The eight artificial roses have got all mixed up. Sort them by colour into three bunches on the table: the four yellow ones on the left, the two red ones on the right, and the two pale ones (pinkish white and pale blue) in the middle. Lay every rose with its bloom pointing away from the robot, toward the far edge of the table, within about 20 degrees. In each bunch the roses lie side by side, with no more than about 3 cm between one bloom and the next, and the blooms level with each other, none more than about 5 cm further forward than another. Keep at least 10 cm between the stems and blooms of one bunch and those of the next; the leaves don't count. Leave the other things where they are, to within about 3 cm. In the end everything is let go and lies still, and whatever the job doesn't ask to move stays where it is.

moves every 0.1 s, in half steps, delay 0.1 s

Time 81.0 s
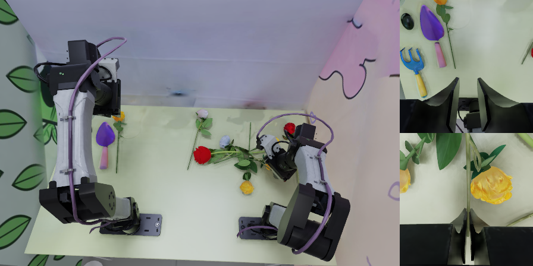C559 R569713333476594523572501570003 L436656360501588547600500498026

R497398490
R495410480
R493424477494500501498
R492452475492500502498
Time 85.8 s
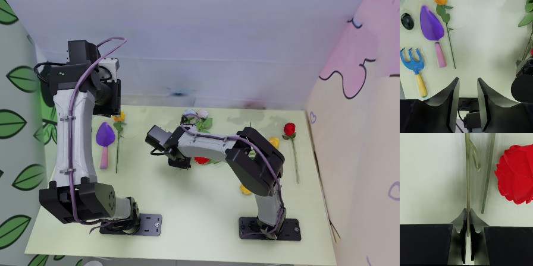C559 R485717346507591541598502479003 L436656360501588547600500498026

R510526520511502490498
R512526519509502491498
R512526519509502491498
R511526517509502491498
R512526519509502491498
R512526519509502491498
R511526517509502491498
R512526519509502491498
R512526519509502491498
R512526519509502491498
R512526519509502491498
R512526519509502491498
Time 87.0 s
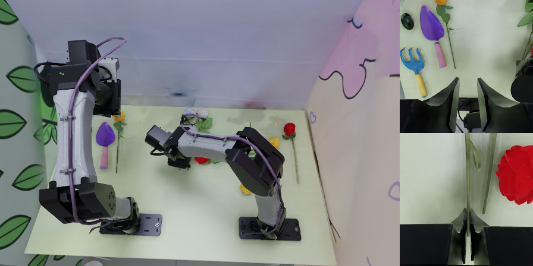C559 R485717346506591541598503478003 L436656360501588547600500498026

R512524514509502491498
R512516510505502493498
R510508506504502496498
R506504504
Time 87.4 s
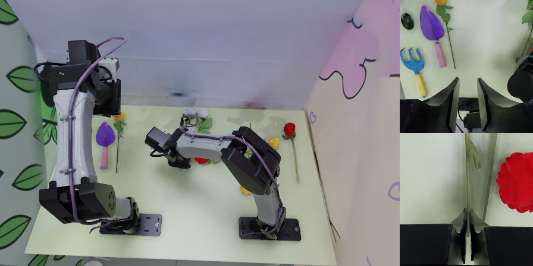C559 R485720348509589544598501478003 L436656360501588547600500498026

R507506501
R507506501
R506506499
R506506499
R506506499
R506506499
R506506499501500497524
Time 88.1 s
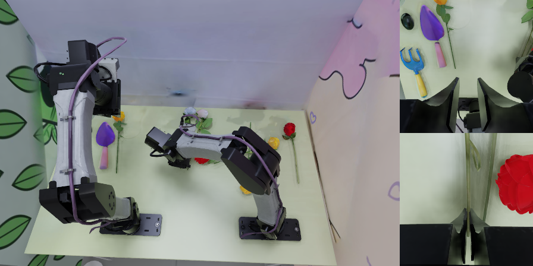C559 R485720348509589545597501478003 L436656360501588547600500498026

R506506499501500497524
R506506499499500498519
R507506496
R507506496
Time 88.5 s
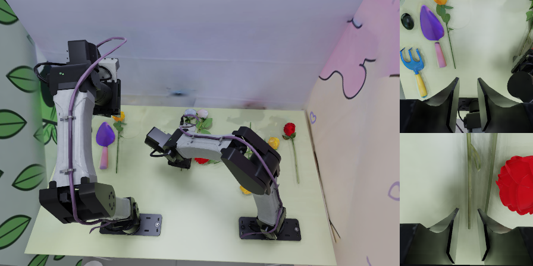C559 R485720349509589545597501478026 L436656360501588547600500498026

R507506496
R507506496
R507490496 L510500497500504500500
R507476496 L522500495500510500500
R507434496 L548500489500520500500
R506394499 L571500482500530500500
R530354503500494500500 L586500475500536500500
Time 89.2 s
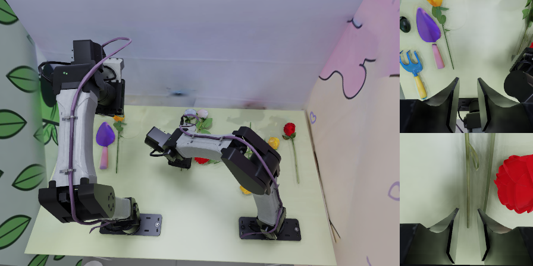C559 R485718349510589545597500478026 L441656360504588547600500491026

R562330502501490502500 L589500468501540502500
R621320500500480500500 L588500467500540500500
R659320505499474498500 L588502467498540501500
R682330500496470496500 L587502468496546502500
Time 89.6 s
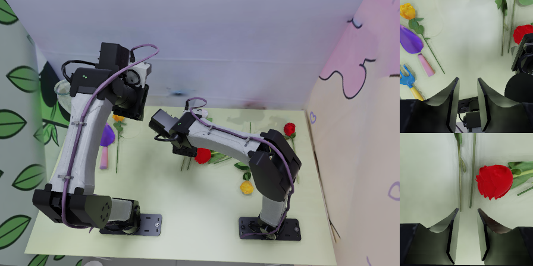C559 R494696352507587548598503480026 L456656358515588546595500469026

R689348488492468493500 L588504467497554504500
R685360481487468493500 L588502467496572506500
R676356481489468496500 L589502468498586510500
R671354479491470500500 L593502471498600510500
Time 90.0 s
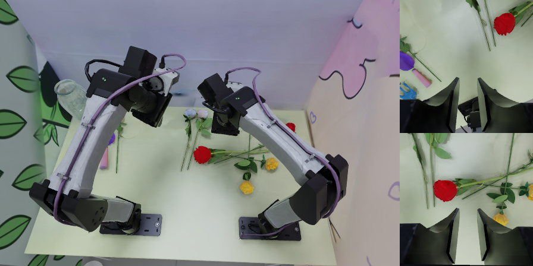C559 R525672357507587549599501484026 L471656353526588540582502442026

R666360474492472502500 L597500469498608510500
R655394469492472502500 L597500467500612509500
R641428469490472503500 L598498464499612507500
R607472473488470504500 L596500460501612506500
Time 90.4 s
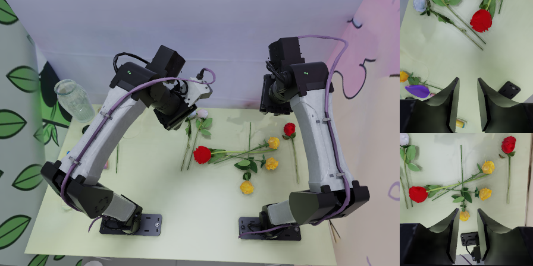C559 R557651359510586550598499482026 L486656351537590524543507410026

R580492485489468505500 L594500459501612506500
R542496490495470507500 L593502458501610506500
R520488495502472508500 L593502458503608505500
R498482496506478508500 L592508456507606501500
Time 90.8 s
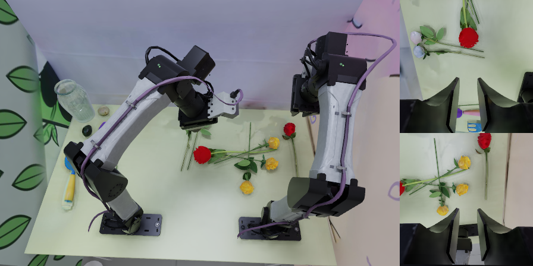C559 R574651357508590543599497487026 L503656348542591507490512401026

R489480496506482508500 L588512453510604497500
R483480497506486508500 L586536452505602502505
R483482497506488508500 L588558458499600507505
R483484497506490508500 L592592460497600508500
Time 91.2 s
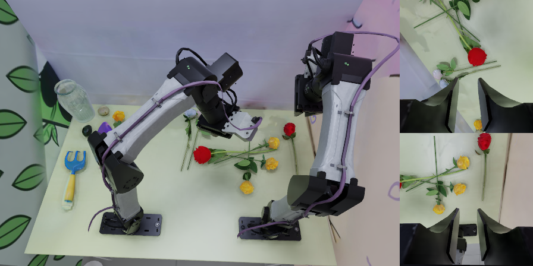C559 R575651357506590544600497492026 L517658344541591493444518419029

R485484496506492508500 L591614459498598505500
R485484496506492508500 L587622459500596500500
R485484496506492508500 L590624461502592495500
R485484496506492508500 L586628470502580490500
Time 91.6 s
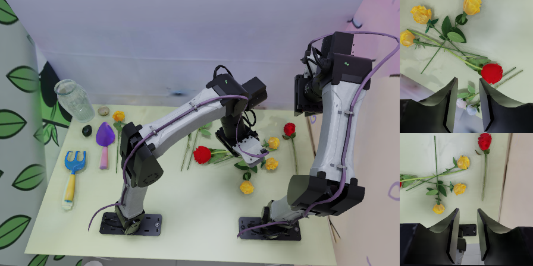C559 R575651357506590544600497493026 L530675339528593477413514453030

R485484496506492508500 L579632474500570491500
R485484496506494508500 L559620479498554492500
R487484496506494508500 L549610482497542490500
R489486496505496506500 L529584483495526494500
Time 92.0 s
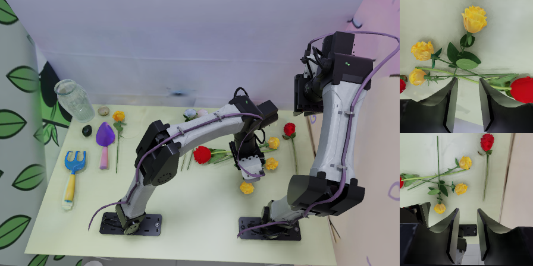C559 R574650357503589545600499494026 L540694337521594472403517482030

R491488496504496504500 L521562483493518495500
R494488496 L516538483493512495500
R494488496 L508528480492508497500
R494490496 L502524477489506501500
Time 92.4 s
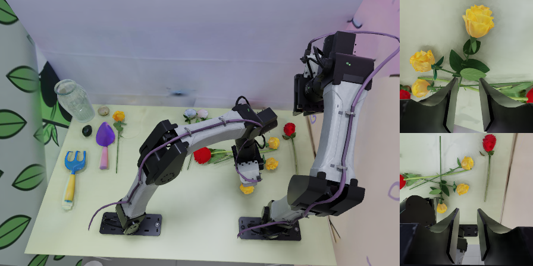C559 R574650357502589545600501495026 L543701338522594473403520489030

R494490496 L501520475490506503500
R494490496 L499518476488506504500
R494490496 L498518474488506504500
R494490496 L496518475488506504500
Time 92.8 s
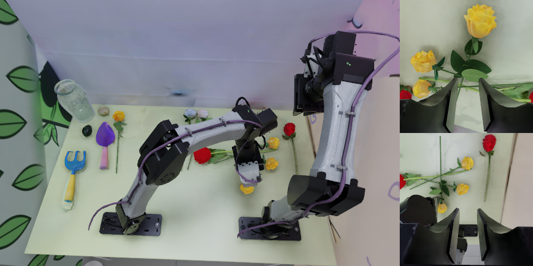C559 R574650357502589545600501495026 L544702338523593473403521490030

R494490496 L496518475488506504500
R494490496 L496518475488506504500
R496490496 L496518475488506504500
R496492497 L496518475488506504500
R498494496 L495518478489504505500
R498494496 L494516483491504505500
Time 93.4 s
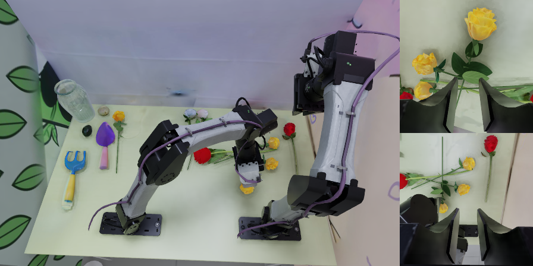C559 R573649357500589546600502496026 L544702337523593471403522491030

R498494496 L492512488494502505500
R500494496 L491506491496500504500
R500494496 L492504493
R500494496 L492504493
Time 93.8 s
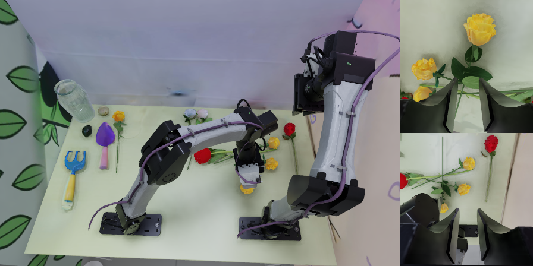C559 R573649357500589545600502496026 L544703336523592469403521492030

R498494496 L492504493
R498494496 L492504493
R498494496 L492504493
R498494496 L490504494
R498494496 L491504496
R498494496 L491504496
R499494498 L492504497
R499494498 L492502497
L492502497
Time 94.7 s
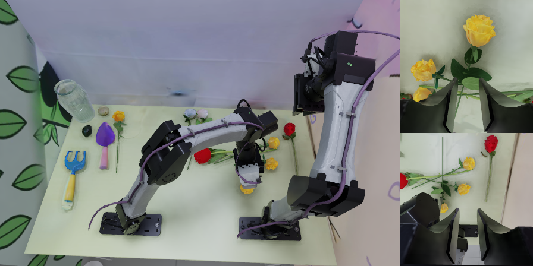C559 R573649357500589546600502496026 L544704335522592469403521492030

L494502496
L492502497
L492502497
L496522493
L499540489
L506562490
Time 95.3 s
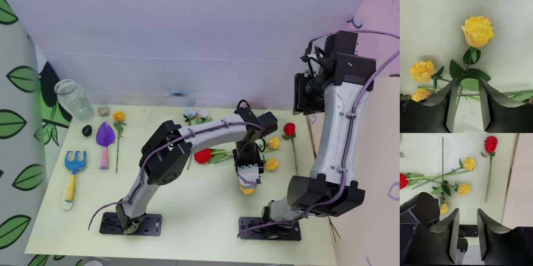C559 R573649357500589546600502496026 L543705334521592468402519492030

L521572498
L528564506504498494500
L530550512505496493500
L527530513504496491500
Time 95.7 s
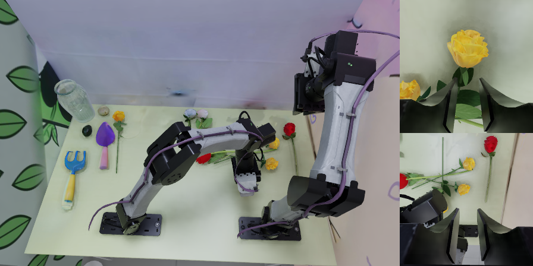C559 R573649357500589546600502496026 L543716332517592466401516493030

L524518512504494491500
L516510510504494494500
L514508511502496495500
L513510509503496496500
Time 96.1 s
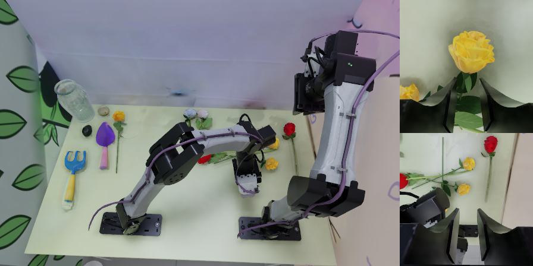C559 R573649357500589546600502496026 L544719332518592466402517493030

L513508509503496496500
L516508510504496494500
L516508510504496494500
L516508510504496494500
L513508509502496495500
L513510509503496496470
L513510509503496496470
L511508508503496496486
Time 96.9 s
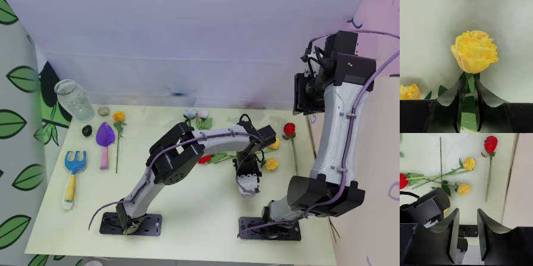C559 R573648357500589546600502496026 L545719333519592466402517493009

L508504507
L508504507
L508504507
L505492506
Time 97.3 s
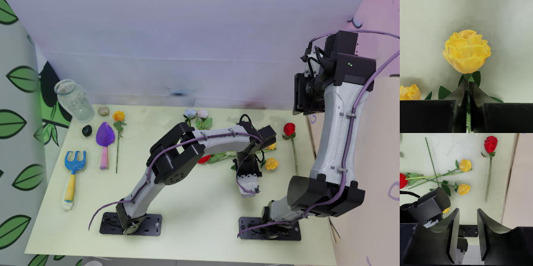C559 R573648357500589546600502496026 L545719333519592466402518493001

L503480505
L496448506
L489414505
L482380505
L481348507504496494500
L479348506504496491500
L475364504504496494500
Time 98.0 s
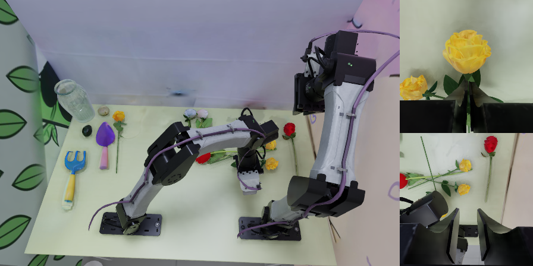C559 R573648357500589546600502496026 L544709332518592466402517493001

L474406502
L478438505
L483456506
L489458510504498494500
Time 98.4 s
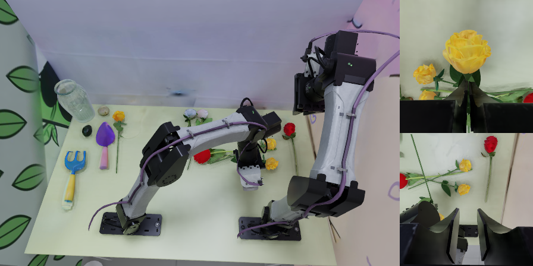C559 R573648357500589546600502496026 L542700331517592466402516493001

L493456513505498493500
L495456512505498493500
L496456513505496493500
L496456513504496491500
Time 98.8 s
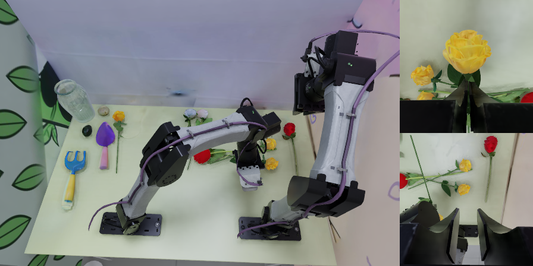C559 R573648357500589546600502496026 L542700331516592465401515493001

L498456514506498490500
L498456514506498490500
L498456514506496490500
L498456514506496490500
L498456514506498490500
L498456514506498490500
L498456514506496490500
L498456514506496490500
L498456514506498490500
L498456514506498490500
L498456514506496490500
L498456514506496490500
L498456514506496490500
L498456514506498490500
L498456514506498490500
L498460514504498491500
L498464514505498493500
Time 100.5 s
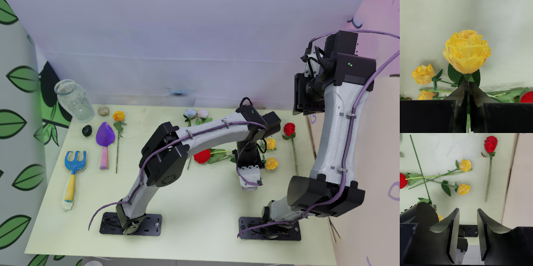C559 R573648357500589546600502496026 L542699331517592465401515493001

L497464513505498493500
L497466513505498493500
L497466513505498493500
L483466520505488493500
L469464527504478494500
L434466542504450494500
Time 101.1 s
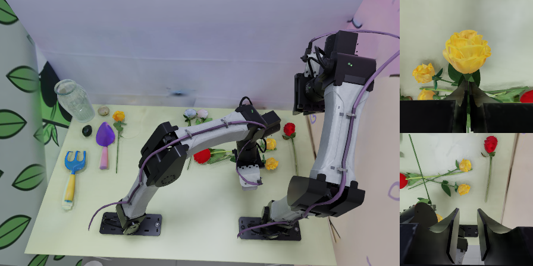C559 R573648357500589546600502496026 L541698331517592466402516492001

L412472556503428492500
L396476568504406491500
L398476578506396490500
L401478583508388489500
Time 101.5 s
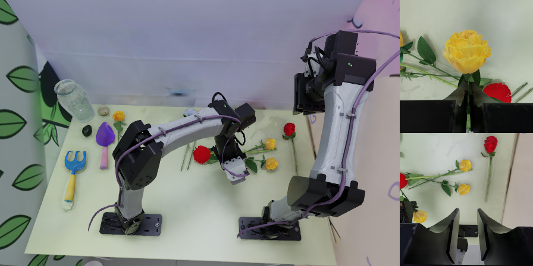C559 R573648357500589546600502496026 L524696337526592471409513460001

L398484587509384491500
L392486588510378493500
L388484590512376492500
L385484592513372494500
